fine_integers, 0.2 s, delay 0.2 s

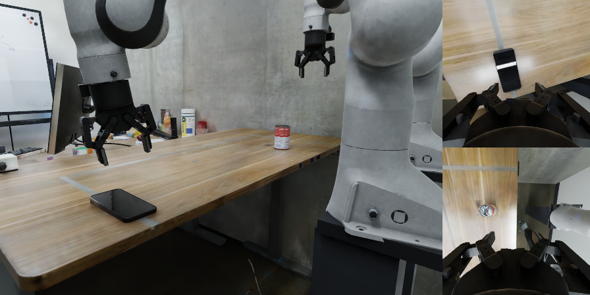R 325 -255 309, -2 -1 -100, -100 -1 2, 85. L 420 496 120, -2 -17 -99, -23 -96 17, 85. Camera -109 817 256, 63 -75 -20, -77 -64 0
32492,-25524,30897,22155,-21938,-121,8495,42032,49616,12024,29501,-3500,-63,8494

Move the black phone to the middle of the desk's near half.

32491,-25524,30896,22155,-21938,-122,8496,43162,51331,9100,29527,-1642,-46,8494
